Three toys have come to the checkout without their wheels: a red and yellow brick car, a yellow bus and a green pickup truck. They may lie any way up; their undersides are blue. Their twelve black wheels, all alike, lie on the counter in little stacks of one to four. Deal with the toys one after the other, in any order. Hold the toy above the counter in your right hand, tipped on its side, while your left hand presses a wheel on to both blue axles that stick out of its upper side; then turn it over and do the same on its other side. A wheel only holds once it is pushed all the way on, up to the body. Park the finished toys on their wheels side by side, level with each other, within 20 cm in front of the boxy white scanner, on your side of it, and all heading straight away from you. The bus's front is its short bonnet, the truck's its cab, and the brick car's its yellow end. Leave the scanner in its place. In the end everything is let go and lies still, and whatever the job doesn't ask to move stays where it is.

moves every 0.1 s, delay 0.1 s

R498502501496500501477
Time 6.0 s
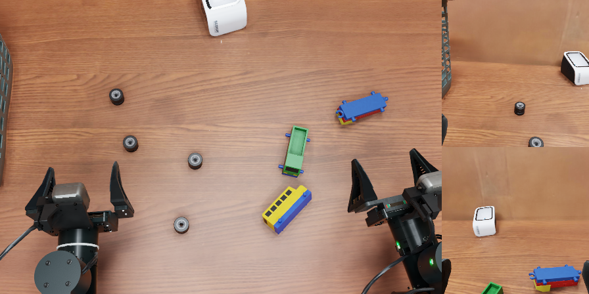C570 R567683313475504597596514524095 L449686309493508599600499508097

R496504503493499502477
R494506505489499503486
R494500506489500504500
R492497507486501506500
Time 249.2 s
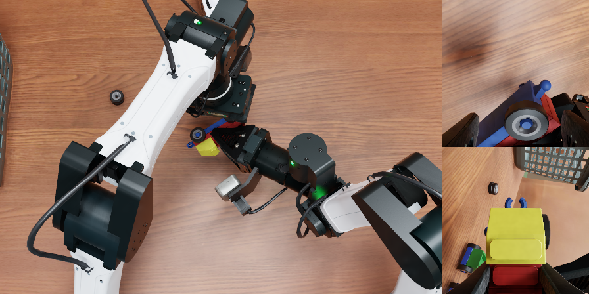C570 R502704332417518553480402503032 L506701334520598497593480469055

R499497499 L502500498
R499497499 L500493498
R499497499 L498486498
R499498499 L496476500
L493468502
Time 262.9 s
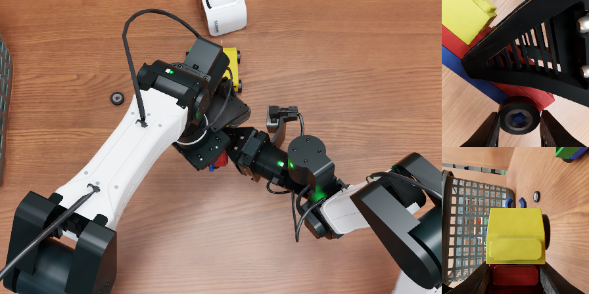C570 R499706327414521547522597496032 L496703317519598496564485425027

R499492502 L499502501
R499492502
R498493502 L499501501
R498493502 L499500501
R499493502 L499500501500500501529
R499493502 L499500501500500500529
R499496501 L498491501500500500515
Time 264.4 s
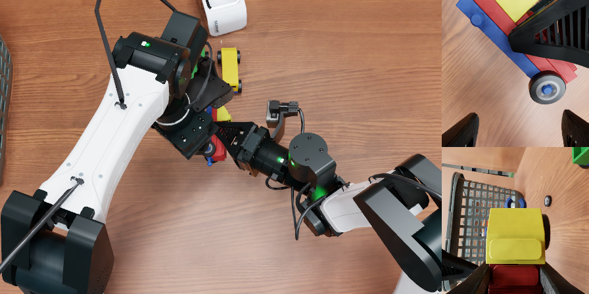C570 R499703328414518548520598498032 L488695322516598494568485429055

R500503499 L463492531505497504500
L470491523505498503500
L471495523505499504500
L470498525504499504500
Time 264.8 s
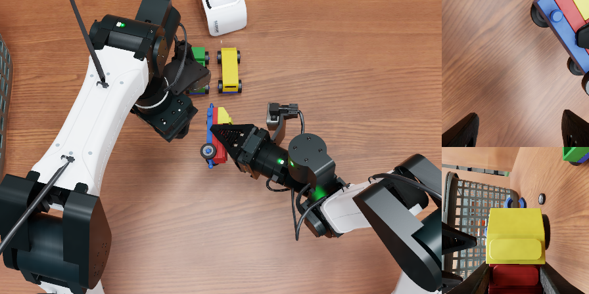C570 R499703328414519548520598497032 L480696329514599496572487432055

L464503530504497505500
L470501523503498505500
L473504521503498505500
L474507525504498505500
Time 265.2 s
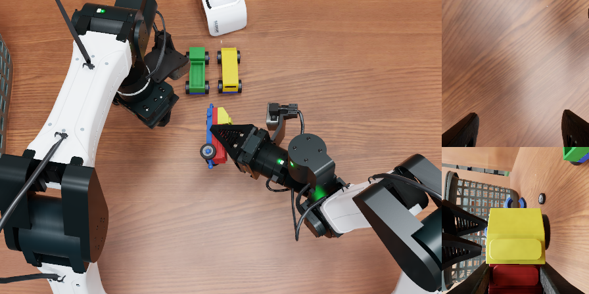C570 R499703328414519548521598498032 L471700335510599495575489435055

L469513529504497505500
L474508524504498504500
L474509523504498505500
L474509526505498505500
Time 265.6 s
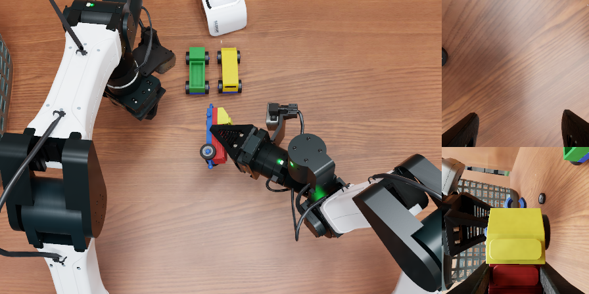C570 R499703328414519548521598498032 L464707341507600494578491438055

L470515530505497505500
L474511523503497505500
L474511523503497505500
L473510526504497505500
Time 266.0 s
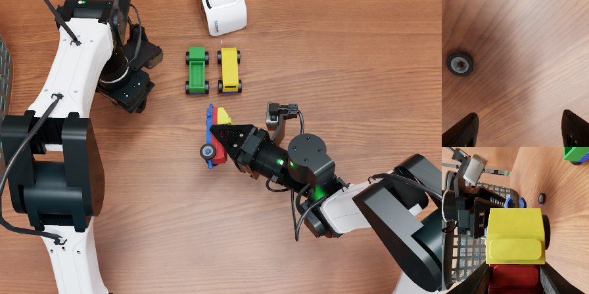C570 R499703328414519548521598498032 L458714347504600494581493441055

L469514529504496505500
L472511523503497505500
L478512518503498504500
L484510515504499504500
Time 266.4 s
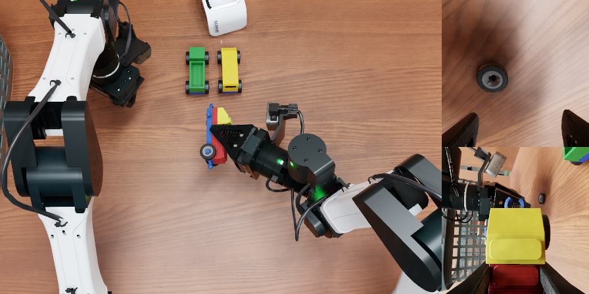C570 R499703328414519548521598498032 L451722352501600493583495445055

L486509514504499503500
L486508511503499503500
L486506509503499503500
L488501508503499503500
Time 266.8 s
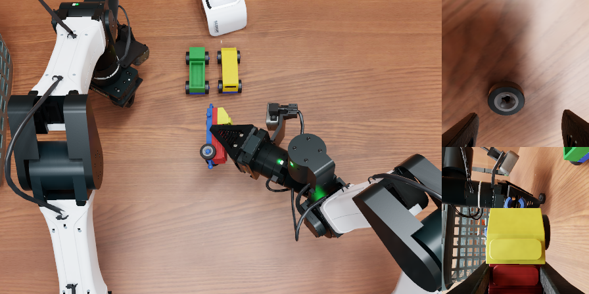C570 R499703328414519548521598498032 L450728355500600495584497446055

L491500505502500502500
L493501504
L495502504
L496503503
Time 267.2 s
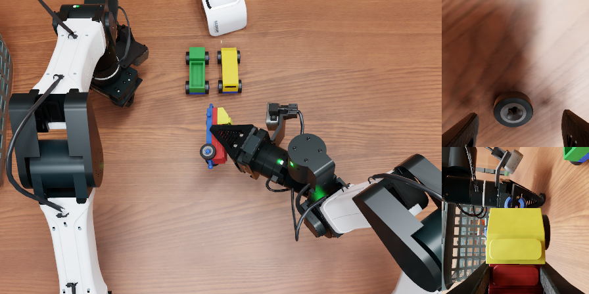C570 R499703328414519548521598498032 L449730356500600495584498446055

L497504502
L497503500
L496502498
L495500499
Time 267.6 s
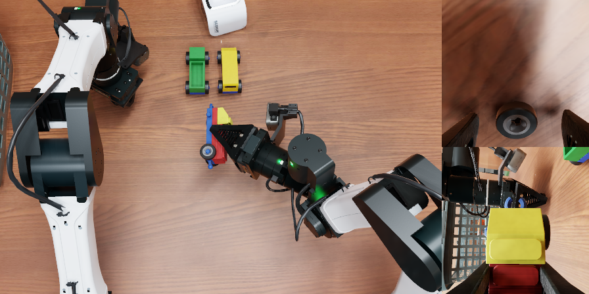C570 R499703328414519548521598498032 L449732357500600497584498446055

L495499500
L495498500
L496498500
L497498500
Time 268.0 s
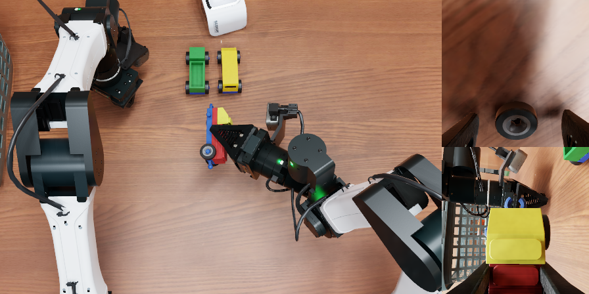C570 R499703328414519548521598498032 L449732357499600496584498446055

L499498500
L499498500
L500498500
L500498501
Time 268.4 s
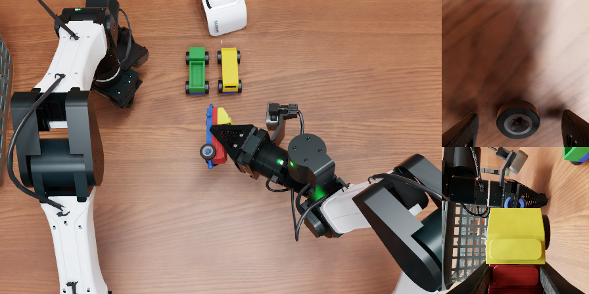C570 R499703328414519548521598498032 L449732357499600496584499446055

L500497501
L500497501
L500497501
L500497501
L500497501
L500497501
L500497501
L500497501
L500497501
L500497501
L500498501
L500498501
L500498501
L500498501
L500498501
L500498501501500499495
L500498501501500499495
L500498501501500500494
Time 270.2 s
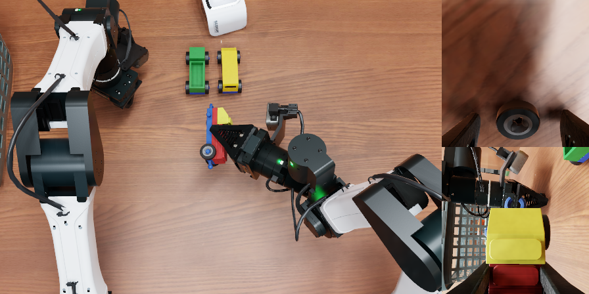C570 R499703328414519548521598498032 L449732357499600496584499446051

L499498500501500500494
L499498500500500500494
L499499499500500500494
L499500499500500500494
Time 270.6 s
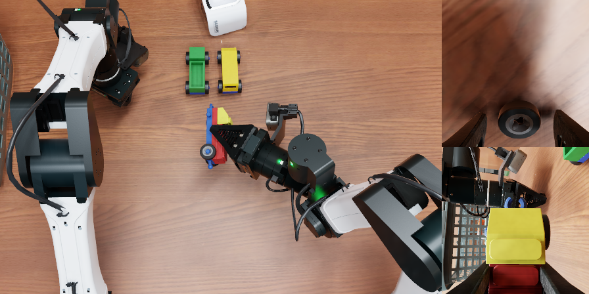C570 R499703328414519548521598498032 L449732357499600497584500446042

L499500499500500500494
L499500499500500500494
L499500500500500500494
L499500500500500500494
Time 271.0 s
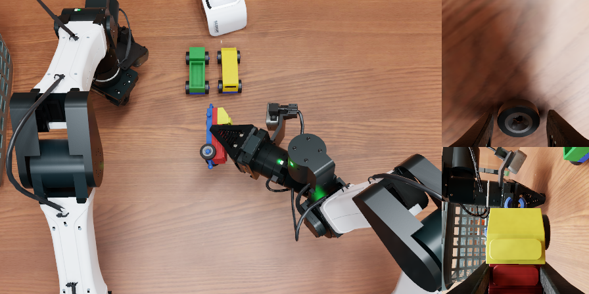C570 R499703328414519548521598498032 L449732357499600497584500446034

L499500500500500500494
L500500500500500500494
L500500500500500500494
L500500500500500500494
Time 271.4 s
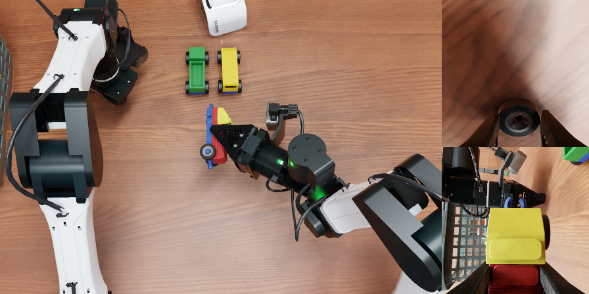C570 R499703328414519548521598498032 L448732357499600497584500446027

L500500500500500500495
L500500500500500500495
L500493506503500500507
L500485512505500500500
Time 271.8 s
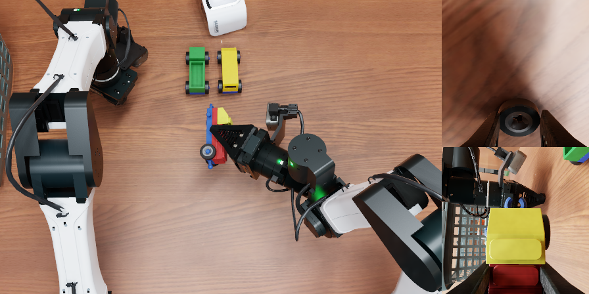C570 R499703328414519548521598498032 L448732357499600497584500446027

L509471501503498499500
L518459490500496497500
L534450484502493495500
L548449484504491493500
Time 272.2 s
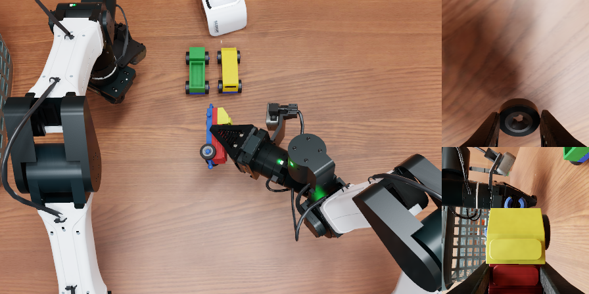C570 R499703328414519548521598498032 L450721354499600498586500448027

L558454478503490490500
L560459473500488489500
L558462471498486488500
L557462472497486488500
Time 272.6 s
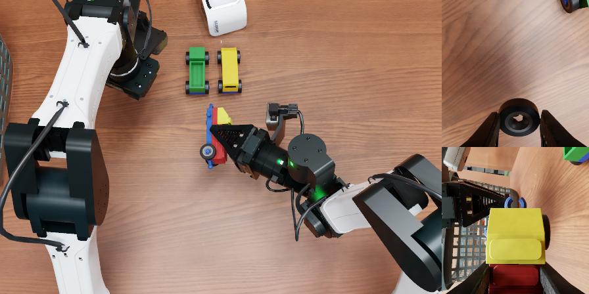C570 R499703328414519548521598498032 L465707349505600504588497453027

L553469475496487489500
L548475478496488490500
L543480482496489491500
L533484487497491493500
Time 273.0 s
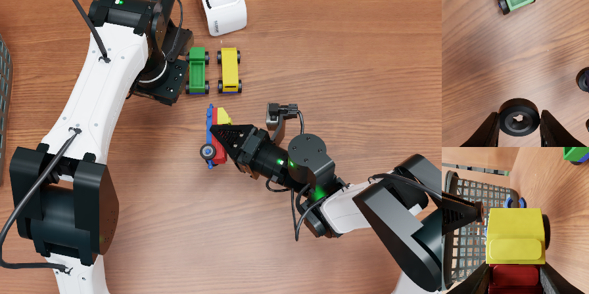C570 R499703328414519548521598498032 L481696340514599502592488463027

L531490489498492493500
L529494491498493494500
L529498490498495494500
L526502489497496495500
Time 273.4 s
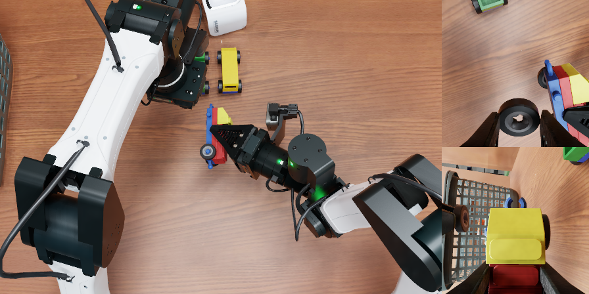C570 R499703328414519548521598498032 L488693337517598503593485468027

L522504490497496496500
L518503492497497496500
L514505494497497497500
L512507496498498497500
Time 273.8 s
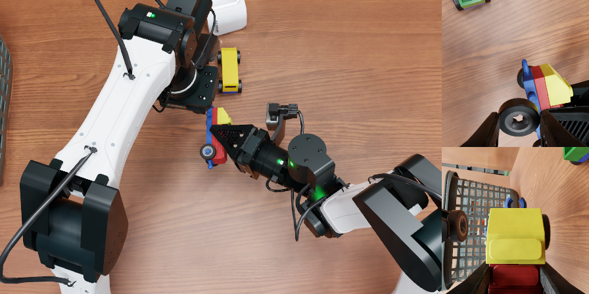C570 R499703328414519548521598498032 L493694335520598503594482471027

L511510496498499498500
L511510495498499498500
L511510495497499498500
L510506496498499498500
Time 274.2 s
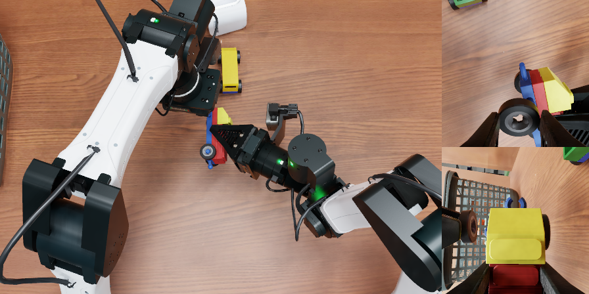C570 R499703327414519548521598498032 L494696335520598503594481472027

L510504496
L509503496
L509502496
L508501497
